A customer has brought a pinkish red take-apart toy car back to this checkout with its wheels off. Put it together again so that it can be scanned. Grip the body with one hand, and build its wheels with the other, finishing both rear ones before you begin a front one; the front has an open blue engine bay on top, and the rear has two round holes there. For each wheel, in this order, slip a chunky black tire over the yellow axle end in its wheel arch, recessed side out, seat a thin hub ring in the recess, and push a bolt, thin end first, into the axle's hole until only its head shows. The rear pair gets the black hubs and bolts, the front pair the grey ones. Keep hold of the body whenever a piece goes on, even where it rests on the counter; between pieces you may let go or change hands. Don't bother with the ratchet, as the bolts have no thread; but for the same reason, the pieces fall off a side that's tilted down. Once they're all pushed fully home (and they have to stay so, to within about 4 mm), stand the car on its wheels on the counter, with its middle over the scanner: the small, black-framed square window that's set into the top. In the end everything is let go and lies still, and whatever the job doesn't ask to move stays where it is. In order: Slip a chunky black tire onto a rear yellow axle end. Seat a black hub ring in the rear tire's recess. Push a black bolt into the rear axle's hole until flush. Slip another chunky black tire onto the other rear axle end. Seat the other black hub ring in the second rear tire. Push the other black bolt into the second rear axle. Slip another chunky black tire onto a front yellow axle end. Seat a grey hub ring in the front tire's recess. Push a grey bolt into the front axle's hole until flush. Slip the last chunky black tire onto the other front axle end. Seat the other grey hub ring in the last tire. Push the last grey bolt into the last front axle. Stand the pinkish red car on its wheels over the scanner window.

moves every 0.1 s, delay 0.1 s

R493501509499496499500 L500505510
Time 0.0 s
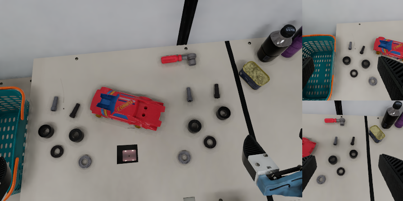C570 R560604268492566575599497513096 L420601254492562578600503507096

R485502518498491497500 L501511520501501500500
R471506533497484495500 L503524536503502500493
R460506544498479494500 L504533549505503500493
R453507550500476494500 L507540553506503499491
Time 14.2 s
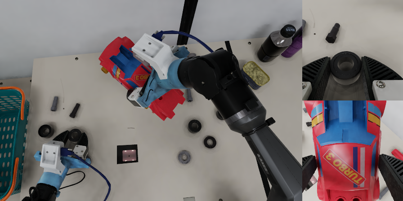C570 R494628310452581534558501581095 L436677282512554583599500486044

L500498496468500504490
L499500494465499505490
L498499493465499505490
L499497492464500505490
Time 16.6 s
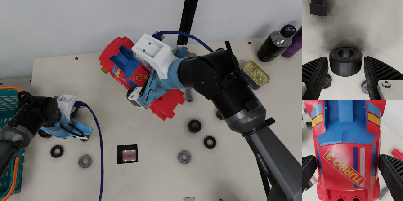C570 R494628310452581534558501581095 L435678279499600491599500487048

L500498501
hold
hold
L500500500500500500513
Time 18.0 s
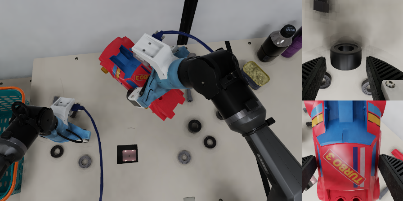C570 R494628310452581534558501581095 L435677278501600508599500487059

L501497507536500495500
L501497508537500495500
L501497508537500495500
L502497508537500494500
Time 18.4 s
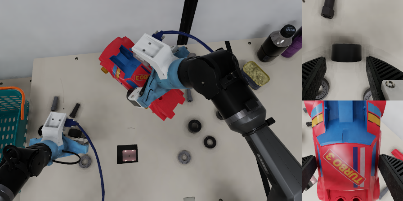C570 R494628310452581534558501581095 L435678278506590544599500487059

L501496508538500494500
L501495508538500494500
L502494507539501494500
L502493506533500495500
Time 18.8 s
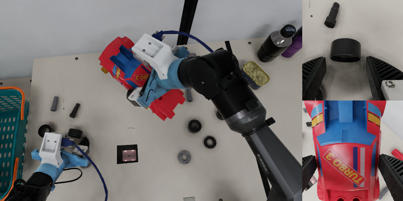C570 R494628310452581534558501581095 L436680279511566574599500486059

L500491505528500496500
L499492503517500498500
L498492502510499499500
L498495500505499500500
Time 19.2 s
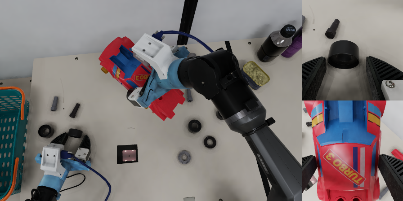C570 R494628310452581534558501581095 L436679281513547587599499486059

L498498498
L498499497
L498498497
L498498498
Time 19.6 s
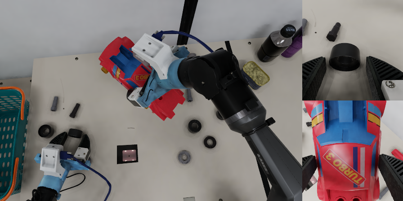C570 R494628310452581534558501581095 L436679281512546588599499487059

hold
hold
hold
hold
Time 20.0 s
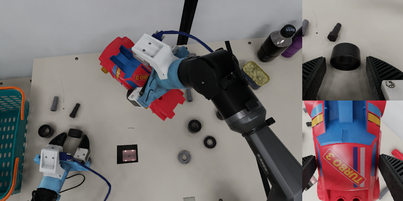C570 R494628310452581534558501581095 L436678281512546588599499487059

hold
L500501500500500500470
L500501500500500500470
L500500500500500500483
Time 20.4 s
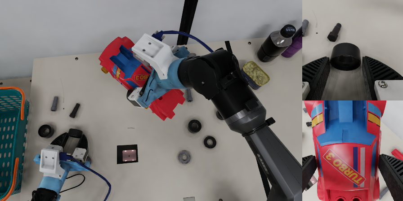C570 R494628310452581534558501581095 L436679281512545588599499487044

L500500500499500500486
L500500500499500500486
L500501500499500500486
L501491500
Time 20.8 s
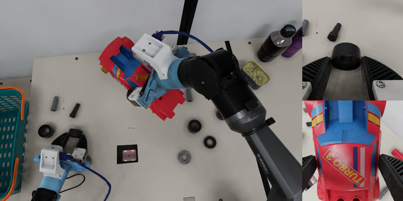C570 R494628310452581534558501581095 L436679281512546588599499487044

L501481500
L516469503503506499490
L532462507506511498490
L547457508509515497490
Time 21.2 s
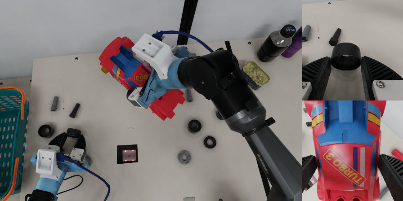C570 R494628310452581534558501581095 L439671280515544588599500483044

L554455507510517496490
L560455503511518495490
L564456500512520494490
L564459499512519494490
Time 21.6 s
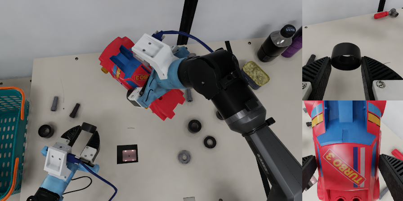C570 R494628310452581534558501581095 L457658282535533588593499463044

L562460499512518494490
L559460500512516493490
L557462501511515493490
L549471509508510495490
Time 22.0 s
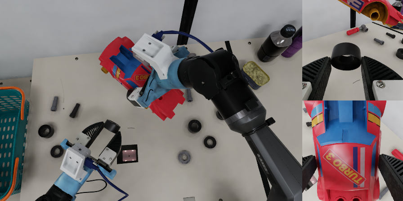C570 R494628310452581534558501581095 L476648281552522582584499446044

L542478516505506496490
L526485513503503498490
L512491509
L505496504
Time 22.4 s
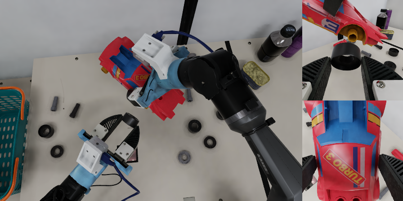C570 R494628310452581534558501581095 L485643284558517580581499442044

L503498503
L503497503
L503497503
L503497502
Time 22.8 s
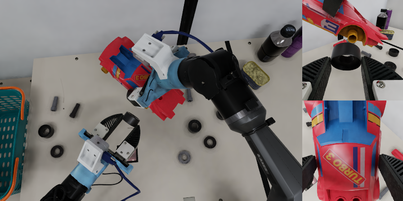C570 R494628310452581534558501581095 L486643285558517580581499442044

L502498501
hold
hold
hold
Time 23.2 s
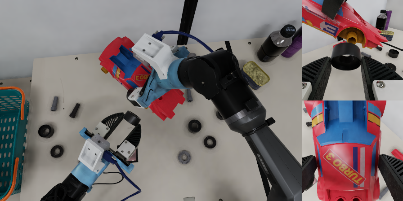C570 R494628310452581534558501581095 L486643285558517580581499442044

L506499502502501499490
L511499504503501498490
L511497505503501497490
L508494504504500497490
L505493504503500497490
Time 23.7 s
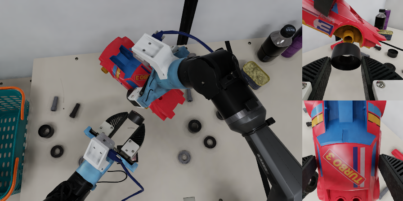C570 R494628310452581534558501581095 L489644286559516579580499441044

L504493503503500498490
L503494503
L502494502
L502494502
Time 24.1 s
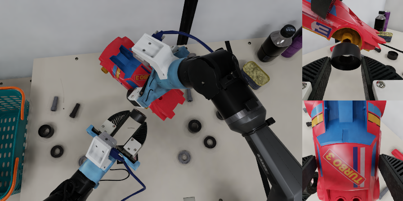C570 R494628310452581534558501581095 L490644287559515579580499441044

L502494502
L502495503
L502496504
L502496504
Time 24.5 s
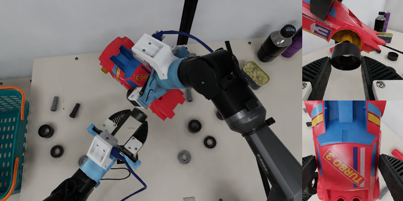C570 R494628310452581534558501581095 L491644288559515580580499441044

L502495504
L502495504
L502495504
L502498504
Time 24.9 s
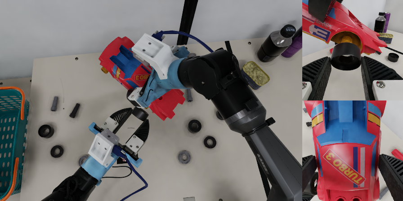C570 R494628310452581534558501581095 L492643289559514580580499441044

L502499503
L502500503
L502499503
L502497503
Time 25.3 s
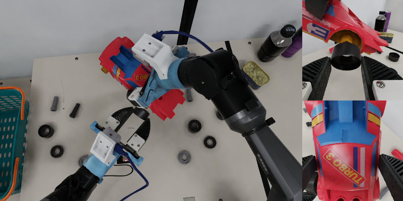C570 R494628310452581534558501581095 L493645290559515579580499441044

L501495503
L501491502
L500489501
L499489500
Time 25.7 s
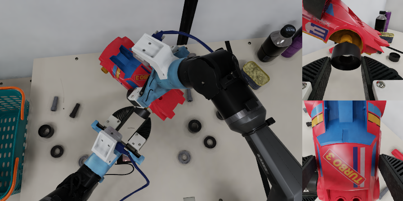C570 R494628310452581534558501581095 L493644291559515580580499441044

L499489500
L499490500500500500490
L499491500
L500492501497500502490
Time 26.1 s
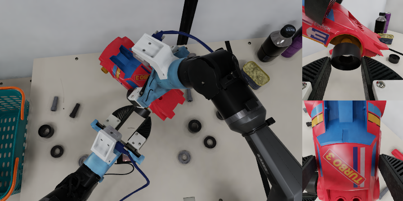C570 R494628310452581534558501581095 L493643291559515579580499441044

L500494501495500503490
L501495502494500504490
L501495503494500505490
L500496502496500503490
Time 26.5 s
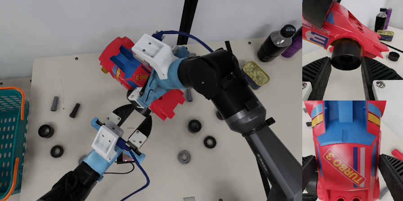C570 R494628310452581534558501581095 L494642291558523578580499441044

L499497500
L499497500
L499497500
L499497500
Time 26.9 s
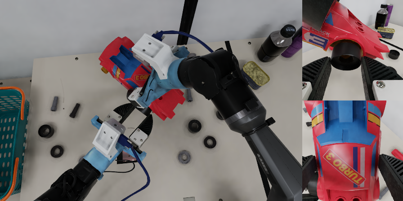C570 R494628310452581534558501581095 L494642292558525578580499441044

L498497499
L499497499
L499497500
L499498500
L499498500
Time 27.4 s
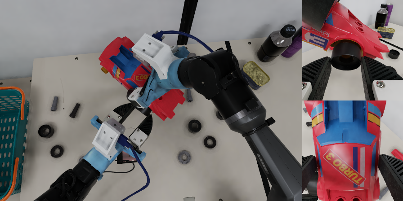C570 R494628310452581534558501581095 L494641291558525578580499441044

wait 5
L500497502496500503490
L500496504493499506490
L501496506490500507490
L503497507490500508490
L502498506494500505490
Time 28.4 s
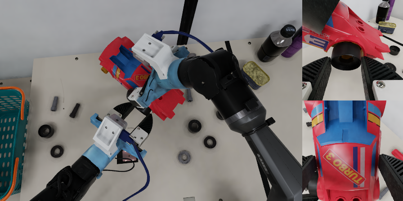C570 R494627310452581534558501581095 L494641292556536575580500440044

L501499504497500503490
L500499502499500501514
L500499502499500500511
L500499502500499500508
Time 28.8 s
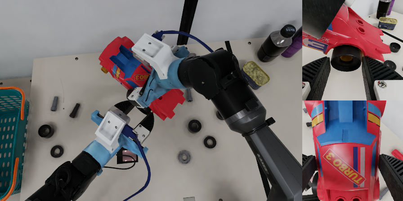C570 R494627310452581534558501581095 L494640293555539574580500440055

L500501502
L500502501
L500502501
L496503495
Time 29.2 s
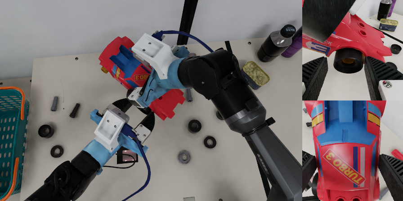C570 R494627310452581534558501581095 L494639293554538575581500441055

L493503490
L489504485
L487506482
L490506487
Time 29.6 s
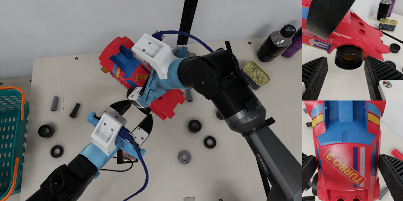C570 R494627310452581534558501581095 L491639290554538575581500441055

L495505492
L498504496
L499504497
L498504497
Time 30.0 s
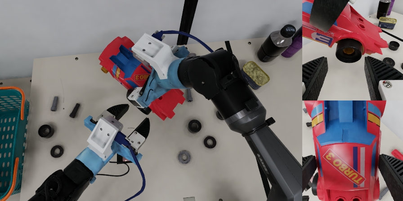C570 R494627310452581534558501581095 L491639289554538575581500441055

L498504497
L499503498
hold
hold
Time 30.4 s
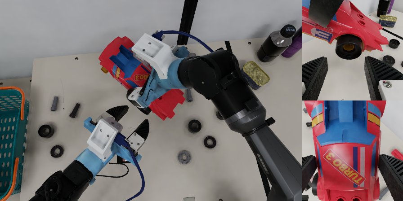C570 R494627310452581534558501581095 L490641288554540574581500441055

hold
L495501493
L489504485
L476514488495497503500
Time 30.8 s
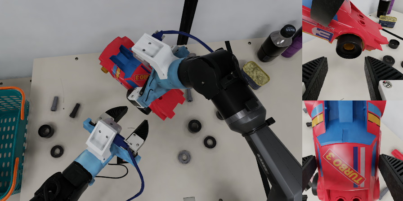C570 R494627310452581534558501581095 L488641286554539575581500441055

L465523495489494507500
L456531501484490510500
L450538502480488512500
L446540503476486513500
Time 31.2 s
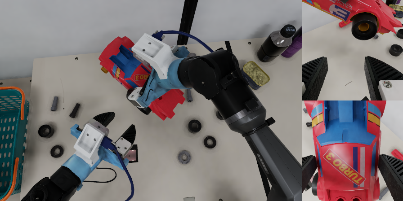C570 R494627310452581534558501581095 L476648285544552573586500449055

L443538505474485513500
L442533503472485512500
L441533499471484512500
L439531490469484511500
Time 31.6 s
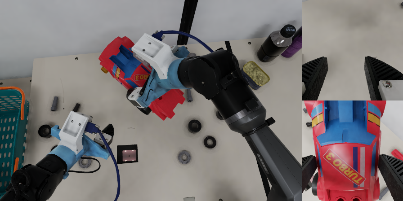C570 R494627310452581534558501581095 L457658286524576561594499466055

L437529483467483510500
L438523475466482508500
L440519469466482507500
L446517466468484505500
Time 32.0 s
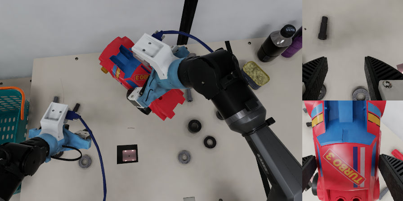C570 R494627310452581534558501581095 L437665280507594534599498485055

L451517466470485504500
L459517467473487502500
L465517468475488502500
L478519477483493501500
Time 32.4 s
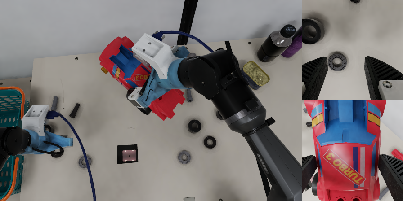C570 R494627310452581534558501581095 L424670271502600507600498502055

L488520486490497501500
L495514493495499501500
L497509495496500501500
L497506496497500501500
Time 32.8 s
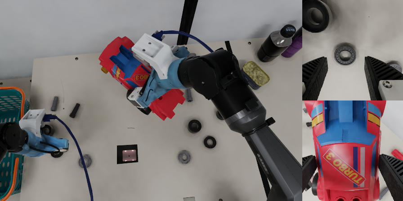C570 R494627310452581534558501581095 L422674268501600501600499505055

L497504496497500501500
L497504496497500501500
L497504496497500501500
L497503496
L498501497
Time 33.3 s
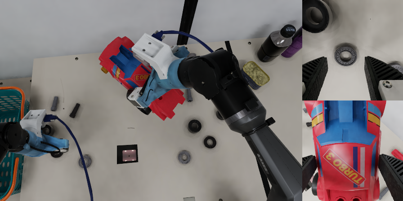C570 R494627310452581534558501581095 L421675268501600499600499505055

L499501497
L500500498
hold
L500507498
L501513497
L501516498
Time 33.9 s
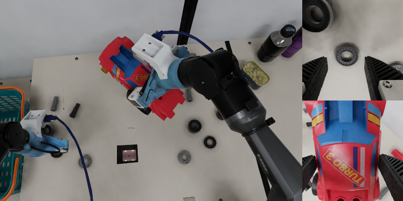C570 R494627310452581534558501581095 L421676267500600497600500505055

L501515500
L501510503
L501507503
L501504503
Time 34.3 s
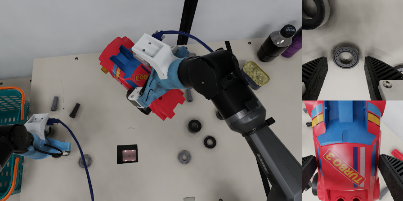C570 R494627310452581534558501581095 L421680266500600497600500505055

L501503503
L501502503
L501501503
L501501503
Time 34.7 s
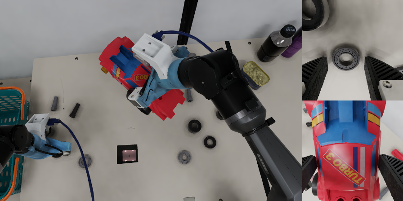C570 R494627310452581534558501581095 L421681266500600497600500505055

L501501503
L501501502
hold
hold
hold
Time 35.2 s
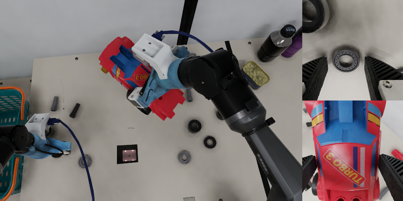C570 R494627310452581534558501581095 L421681267500600498600500506055

hold
L500500500499500500471
L500500500499500500471
L500500500499500500483
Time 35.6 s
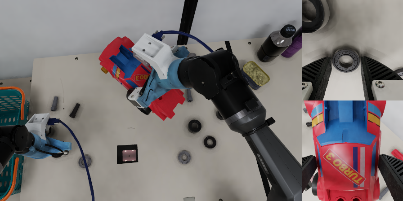C570 R494627310452581534558501581095 L421681267500600498600500506039

L500499500500500500488
L500499500500500500488
L500499500499500500488
L500490500
L500480501
L506473512508503501490
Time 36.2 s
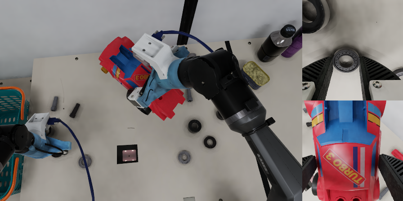C570 R494627310452581534558501581095 L421680267500600497600500506039

L513469523517507503490
L523469533525510503490
L529470539530512502490
L539474541534514500490
